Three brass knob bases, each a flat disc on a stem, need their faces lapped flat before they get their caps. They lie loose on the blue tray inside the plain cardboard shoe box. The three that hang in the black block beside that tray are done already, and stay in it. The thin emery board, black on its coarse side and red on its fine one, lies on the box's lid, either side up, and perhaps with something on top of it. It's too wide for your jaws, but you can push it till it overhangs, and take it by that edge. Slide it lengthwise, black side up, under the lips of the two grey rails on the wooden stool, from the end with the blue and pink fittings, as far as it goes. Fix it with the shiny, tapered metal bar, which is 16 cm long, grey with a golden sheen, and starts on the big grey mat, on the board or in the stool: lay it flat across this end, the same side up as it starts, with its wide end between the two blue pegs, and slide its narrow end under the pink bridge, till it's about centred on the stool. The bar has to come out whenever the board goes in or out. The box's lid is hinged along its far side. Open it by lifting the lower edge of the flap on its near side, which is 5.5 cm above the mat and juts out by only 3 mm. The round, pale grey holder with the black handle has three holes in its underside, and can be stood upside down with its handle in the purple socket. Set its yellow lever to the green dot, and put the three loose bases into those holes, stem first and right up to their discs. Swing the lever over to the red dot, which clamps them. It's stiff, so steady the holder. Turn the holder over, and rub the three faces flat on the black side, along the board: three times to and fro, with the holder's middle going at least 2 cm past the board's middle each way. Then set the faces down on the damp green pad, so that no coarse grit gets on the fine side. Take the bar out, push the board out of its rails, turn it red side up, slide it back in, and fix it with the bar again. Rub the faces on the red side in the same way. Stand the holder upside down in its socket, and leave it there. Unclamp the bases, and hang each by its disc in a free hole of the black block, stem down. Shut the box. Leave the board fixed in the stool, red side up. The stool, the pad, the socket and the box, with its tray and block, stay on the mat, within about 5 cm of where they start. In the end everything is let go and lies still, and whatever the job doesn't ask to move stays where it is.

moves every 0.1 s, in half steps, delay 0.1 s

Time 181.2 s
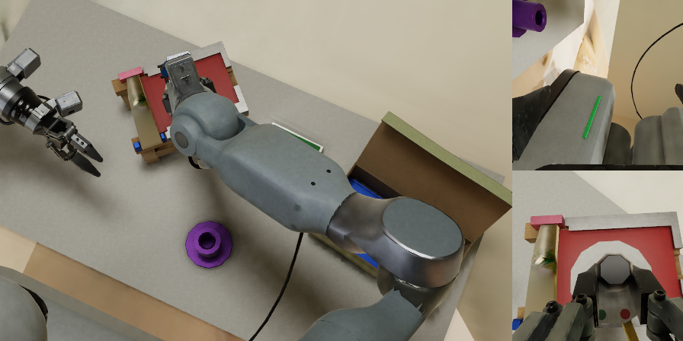C575 R457785370478581555593500536024e544696276 L431780325578520440527404503100e348681336

R480528519e470500526 L496504495
R495526509e485490519 L497502495e514492511
R504514505 L497502495e514492511
R503500505 L497502495
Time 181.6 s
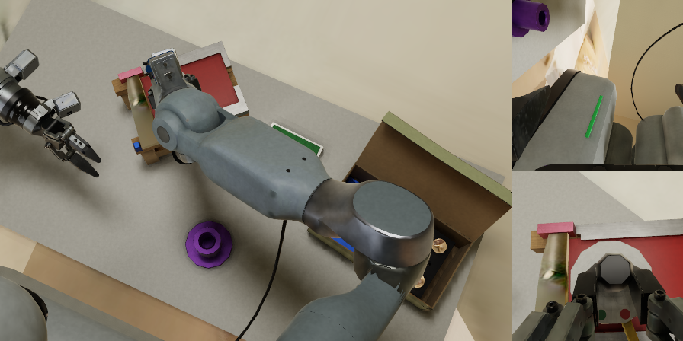C575 R452791372479581555593500536024e538697281 L430781325578520441527404503100e349681337

R498492505
R498492505
R497496504
R496498502
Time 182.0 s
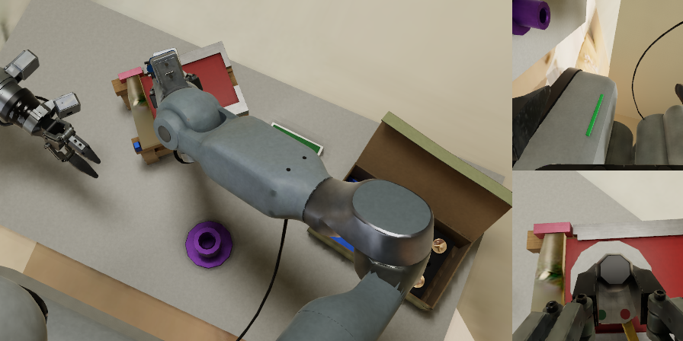C575 R453790373479581555593500536024e538696282 L430781325578521440527404502100e350681337

hold
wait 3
R498506501
R497514499
R498518496
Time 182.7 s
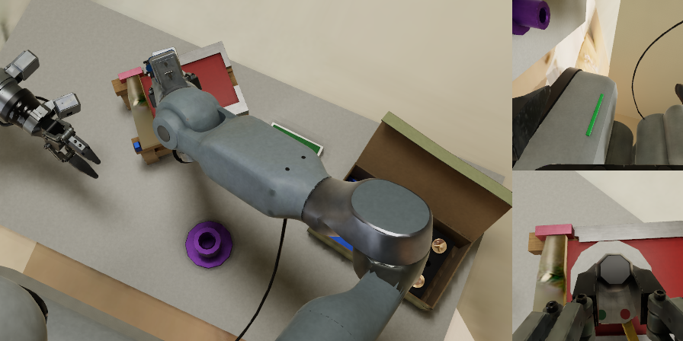C575 R452791373479580556593500536024e537697282 L430781324577520440527404502100e350681337

R500520496
R501516497
R501514497
R501512497e497492508
